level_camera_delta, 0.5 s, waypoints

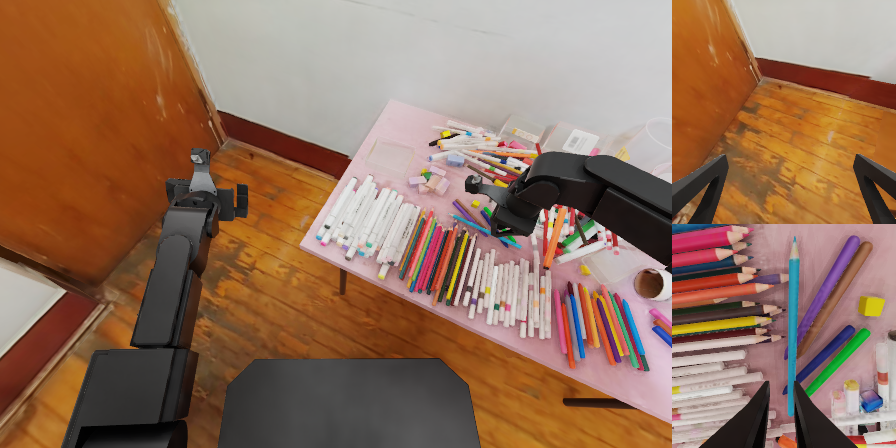R 336 545 301, -1 100 0, 54 1 84, 18. L -255 509 385, -10 52 85, 99 16 2, 99. Base. Camera 594, 0 87 50, 100 0 0

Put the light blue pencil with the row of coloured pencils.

R506510500500500500501 B500500500
